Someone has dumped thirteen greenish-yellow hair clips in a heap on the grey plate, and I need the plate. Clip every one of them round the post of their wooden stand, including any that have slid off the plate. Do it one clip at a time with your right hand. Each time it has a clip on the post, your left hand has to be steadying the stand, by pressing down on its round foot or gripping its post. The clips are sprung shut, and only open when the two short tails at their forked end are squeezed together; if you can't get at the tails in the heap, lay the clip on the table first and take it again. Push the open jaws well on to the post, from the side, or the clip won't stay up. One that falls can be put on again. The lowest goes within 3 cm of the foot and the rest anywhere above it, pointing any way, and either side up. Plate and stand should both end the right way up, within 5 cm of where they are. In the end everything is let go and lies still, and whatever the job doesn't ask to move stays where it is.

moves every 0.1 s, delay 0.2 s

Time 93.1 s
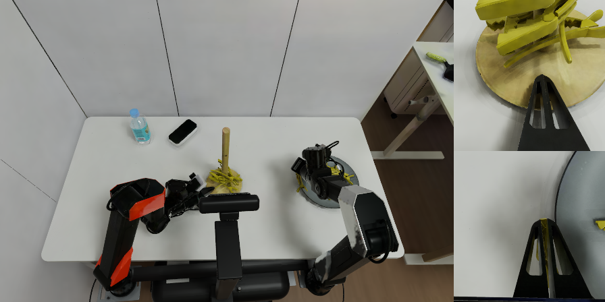C559 R569728364489572569590537476003 L495742351576537554558502418000

R437496482507455502498 L494520494494500506500
R440498483506457501498 L494520493493500506500
R442500484505459501498 L493520494494500506500
R457509490504470501498 L493520494494500506500
R473520495503482501498 L493520494494500505500
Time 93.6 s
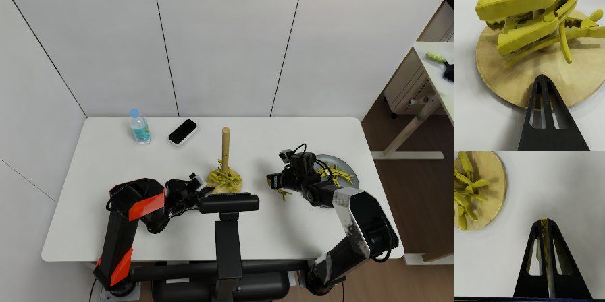C559 R541729355442566548581539543003 L495742351576537554558502418000

R489523499502493500498 L494521494494500505500
R497522499 L494521493494500505500
R500511501502500499540 L494521493494500506500
R500502502502500499540 L494521494494500506500
R500496502502500500533 L493522494493500506500
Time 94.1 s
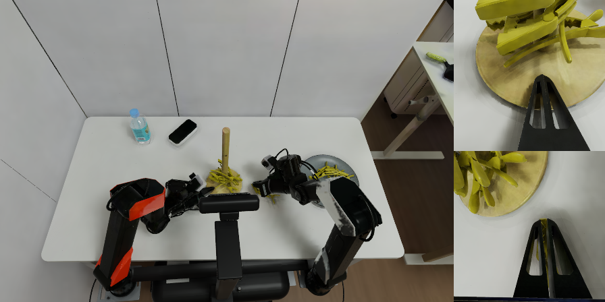C559 R532739352432565535569539561012 L495742351576537554558502418000

R500495502502500500514 L493522494493500506500
R501495503 L493522494493500506500
R501496503 L494522494493500506500
R500497502 L494522494494500506500
R500497502 L494522494494500506500
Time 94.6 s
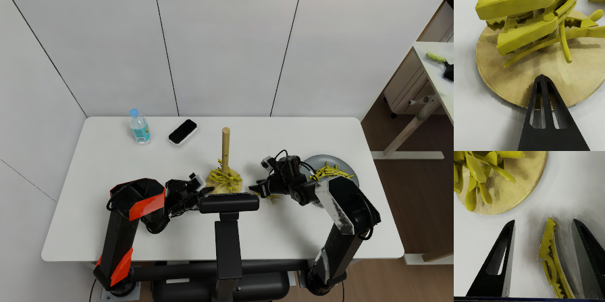C559 R532739352432565534568539562045 L495742351576537554558502418000

R500497502 L494522494493500506500
L493522494493500506500
L494522494493500506500
L494522493493500506500
L494522494494500506500
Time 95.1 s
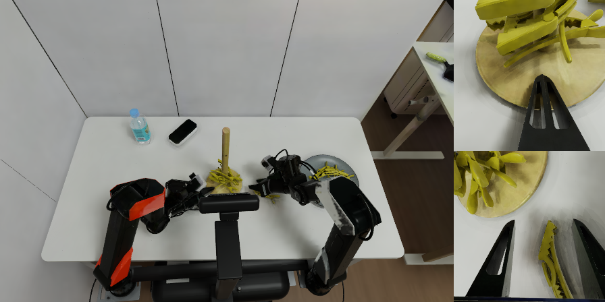C559 R532738352432564535568538562045 L495742351576537554558502418000

L494522494494500506500
L493522494493500506500
L493522494493500506500
R502488498501500499500 L493521494493500506500
R504477496501500497500 L494522493493500506500
R518484484506502488500 L494521494493500506500
R531501471509504479500 L494521494494500506500
R532513462506504479500 L494521494494500506500
R527515466505503482500 L494521494494500506500
R519512475503501487500 L493521494494500506500
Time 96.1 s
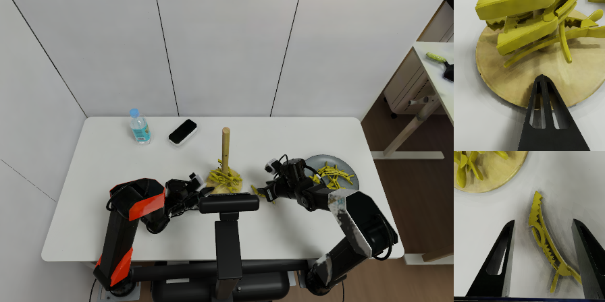C559 R542735344452575546579514560045 L495742351576537554558502418000

R513509481502500491500 L493521494494500506500
R506505490501500495500 L493521494493500506500
R502503495 L494521494494500506500
R500502498 L494521494494500506500
R500502498 L494521494494500506500
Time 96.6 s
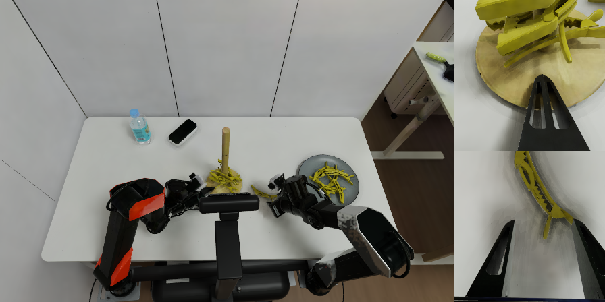C559 R548738338463579550581500559045 L495742351576537554558502418000

R500502498 L493521494494500506500
R500502498 L493521494494500506500
L493521494494500506500
L494521494493500506500
L494521494494500505500
R502502502501494501500 L494521493494500505500
R504503504502488502500 L494521494494500506500
R507504507502487502500 L494521494493500506500
R508505508501486502500 L493521494493500506500
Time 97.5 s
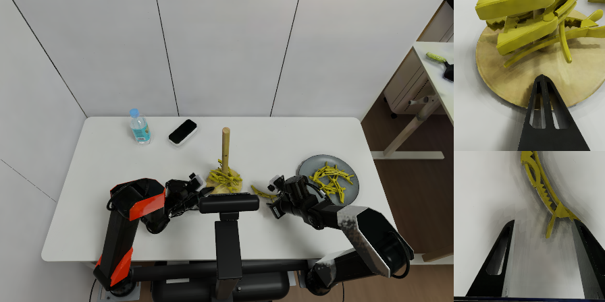C559 R548739337458578547574500567045 L495742351576536554558502418000

R508507508501487502500 L493521494494500506500
R508509509501489502500 L494521494494500506500
R505511506501494501500 L494521494493500506500
R503512505 L494521494493500506500
R501508501 L493521494494500506500
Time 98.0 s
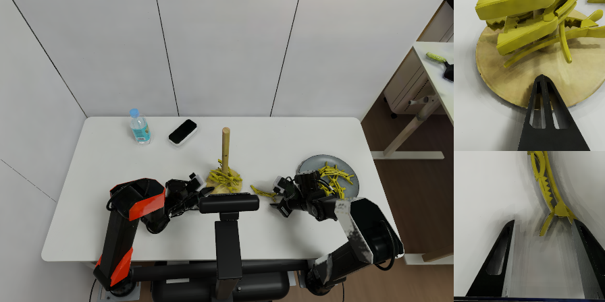C559 R551743340447575538558500581045 L495742351576537554558502418000

R501504500 L494521494494500506500
R501503499499500500460 L494521494494500505500
R501503499499500500460 L494521494494500505500
R501503498499500500468 L493521494494500506500
R501503498498500500487 L494521494493500506500
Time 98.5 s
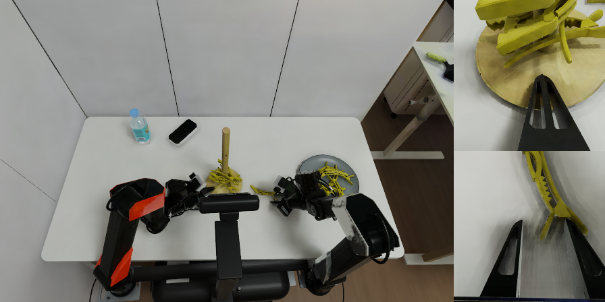C559 R551744341446574539558499582013 L495742351576537554558502418000

R501503498 L494521494493500506500
R501503498 L494521493493500506500
R500502498 L494521493494500506500
R500502498 L494521494494500506500
R500502498 L493521494494500506500
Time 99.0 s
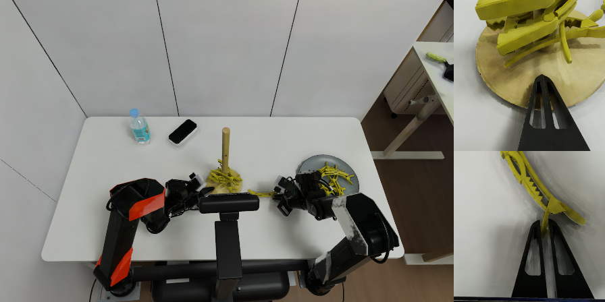C559 R551744341446574539558499582004 L495742351576537554558502418000

R501502498 L493521494494500506500
R501502498 L493521494493500506500
R500502498 L493521494493500506500
R500502498 L493521494494500506500
R500502498 L494521493494500506500
R501502498 L494521494494500505500
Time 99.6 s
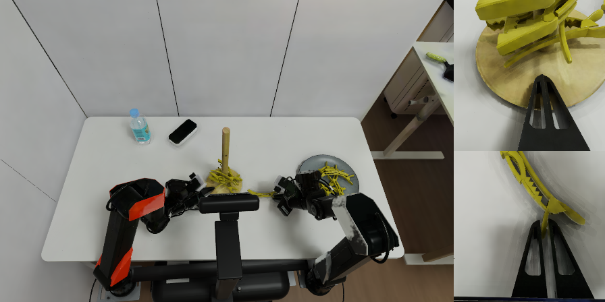C559 R551744341446574539558499582004 L495742351576537554558502418000

R500487498499500499514 L493521494494500506500
R499472499 L493521494493500506500
R493449507502501500532 L494521494493500506500
R487431519506500502523 L494521494494500506500
R484431520507499502540 L494521493494500506500
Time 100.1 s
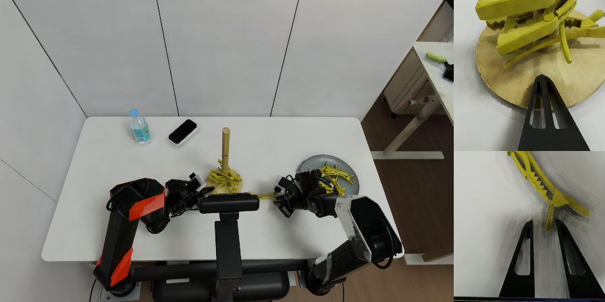C559 R551738339448579534558503581025 L495742351576537554558502418000

R486439518506500502531 L494521494494500506500
R489454513505500502531 L493521494494500506500
R491464511505500502516 L493521494494500505500
R495478507504500502508 L493521494494500505500
R497487505503500502500 L494521494493500506500
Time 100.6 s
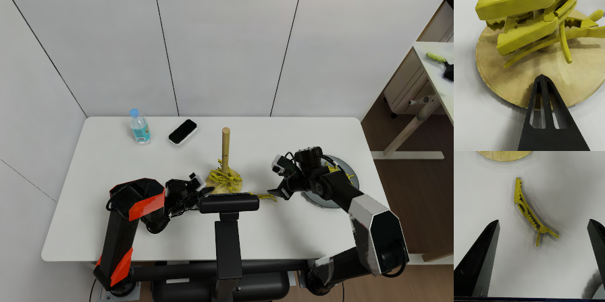C559 R546715344447577536558501582078 L495742351576537554558502418000

R498493504 L494521494493500506500
R498493504503500501500 L494521494493500506500
R498492504503500501500 L494521493494500506500
R498492504503500502500 L494521493494500506500
R498494503 L493521494494500506500
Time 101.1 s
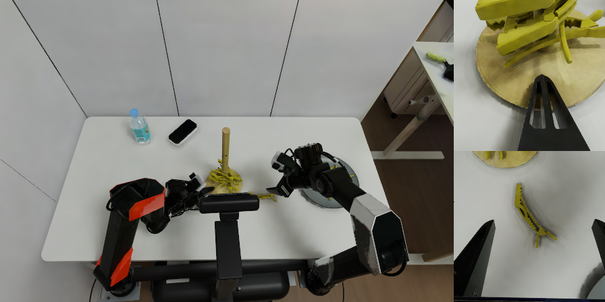C559 R546714344447577536558501582079 L495742351576537554558502418000

R499497502 L493521495494500506500
R500498501 L493521494493500506500
L494521494494500506500
L494521493494500505500
L494521494494500506500
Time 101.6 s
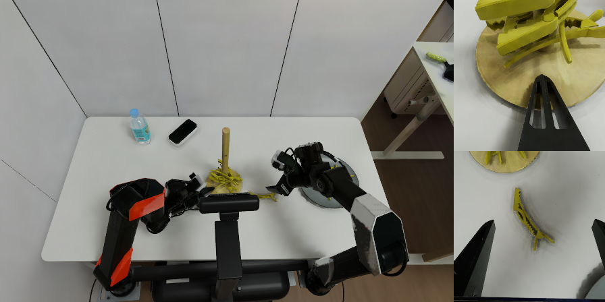C559 R545713345446576538558500582079 L495742351576537554558502418000

L493522494493500506500
L493522494493500506500
L493522494493500506500
R502512499501495500493 L494522494493500506500
R505524498501489501493 L494521494493500506500
R510542495499484501484 L494521493494500506500
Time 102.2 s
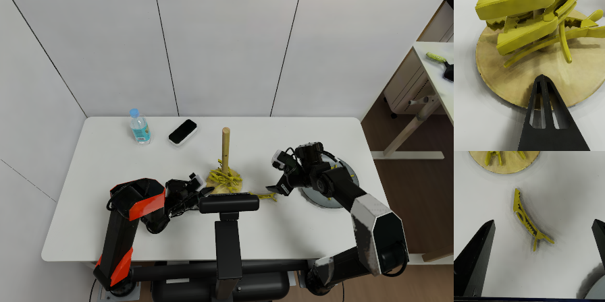C559 R545713345444574538555499583077 L495742351576537554558502418000

R513553496499482502487 L494521493494500506500
R514553495497484502484 L493521494494500506500
R513546495497486501490 L493521494493500506500
R509533497498490501491 L493522494493500506500
R506525498498494501495 L493522494494500506500
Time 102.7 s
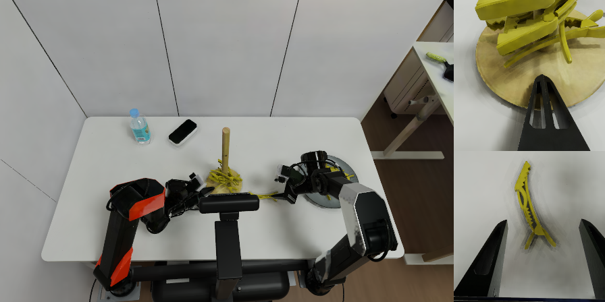C559 R549732344433571520527498596053 L495742351576537554558502418000

R503514499498497500500 L494521494494500506500
R501506499 L494521493493500506500
L494522493493500506500
L493522494494500506500
L493522494494500506500
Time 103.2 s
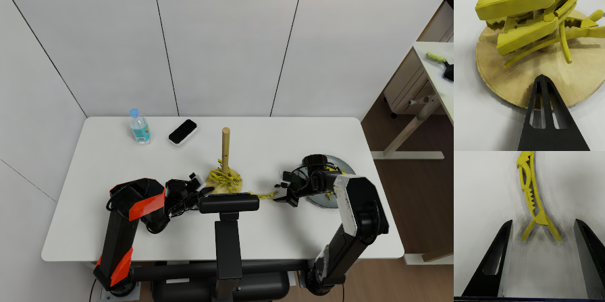C559 R551738343431571515522500598049 L495742351576537554558502418000

L493522494494500506500
L493522494493500506500
L493522494493500506500
L494522493493500506500
L494522493494500506500
R500507498500499500500 L494522494494500506500
R500514497500498501500 L493522494493500506500
R501517497 L493522494493500506500
R501516498 L493522494493500506500
R501508499 L494522493494500506500
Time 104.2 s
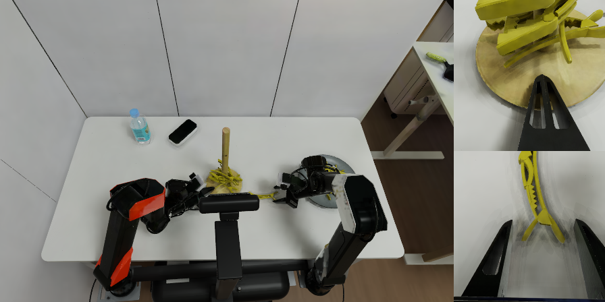C559 R551742343431571514519500598049 L495742351576537554558502418000

R500503499 L494522493494500506500
R501502498500500499460 L494522494493500506500
R501502498500500499460 L493523494493500506500
R501502498499500500464 L493523494493500506500
R501502498499501500477 L493522494493500506500
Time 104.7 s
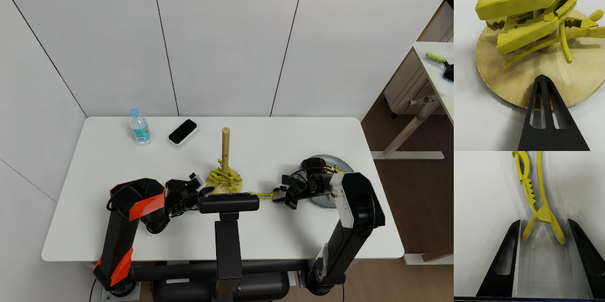C559 R551744343430570514519499598023 L495742351576537554558502418000

R500502498499501500477 L494522493494500506500
R500502498499500499477 L494523494494500506500
R501502498 L493523494493500506500
R501502498 L493523494493500506500
R500502499 L494522494493500506500
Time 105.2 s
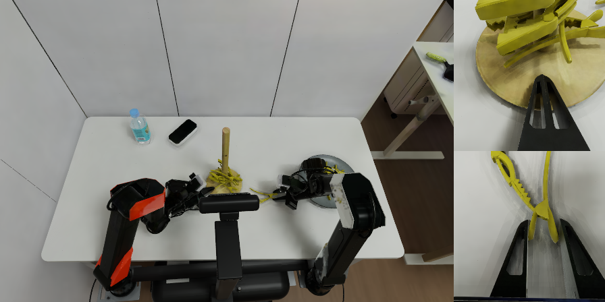C559 R551744343430570515519499598023 L495742351576536554558502418000

R500502499 L494522493493500506500
R501502499 L494522493493500506500
R501502499 L493522494493500506500
R500502499 L493522494493500506500
L493522494493500506500
R500488499 L494522494493500506500
R500475499 L494522493493500506500
R499461502 L494522493493500506500
R498451507505500502490 L493522494493500506500
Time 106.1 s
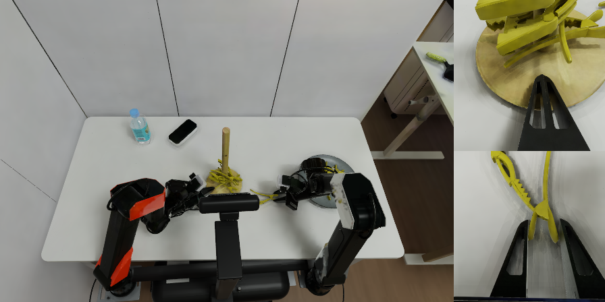C559 R551742341432572511519504598023 L495742351576536554558502418000

R491448503504506502490 L493521494493500506500
R484447499504512501490 L493521494493500506500
R468451492504521500490 L494521493493500506500
R455456488504528501490 L494521493494500506500
R450470494506517503490 L494521494494500506500
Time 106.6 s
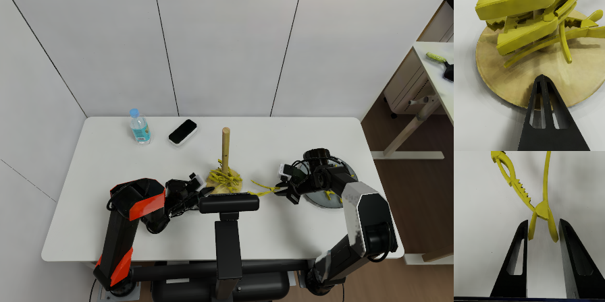C559 R547722340438575524541505591023 L495742351576537554558502418000

R453484503505505503490 L493521494493500506500
R466497511 L493521494493500506500
R474498512502498503490 L493521494494500506500
R486496508502499503490 L494521494494500506500
R493494505 L494521493493500506500
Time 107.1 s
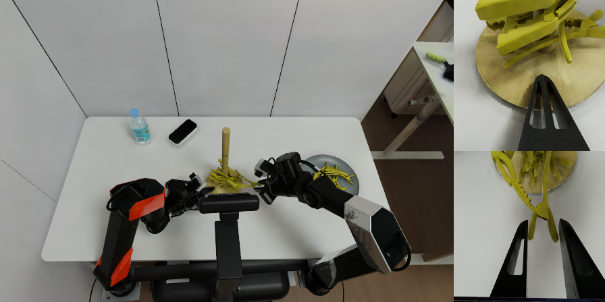C559 R530717341443573537556502582023 L495742351576537554558502418000

R496493502 L494521494493500506500
R496492503502500503490 L493521494494500506500
R496492503502500503490 L493521494494500506500
R496492503 L493521494494500506500
R498495501 L494521494494500505500
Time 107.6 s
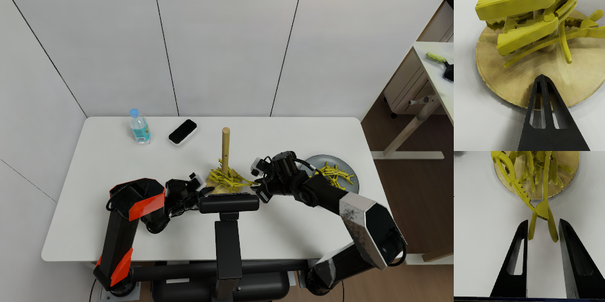C559 R529717342443573538557502582023 L495742351576537554558502418000

R499497500 L494521493494500505500
R499498500 L494521493493500506500
L493522494493500506500
L493521494494500506500
L493522494494500506500
